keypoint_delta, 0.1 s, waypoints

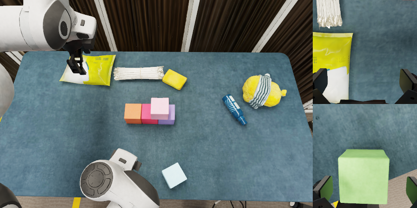R -125 752 19, 0 100 0, 90 0 -43, 85. L -264 596 421, 0 100 0, -3 0 -100, 85. Camera 858, -1 92 39, 100 1 0

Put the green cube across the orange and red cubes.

R491510492495499502502500497 L501500501499500495498501504
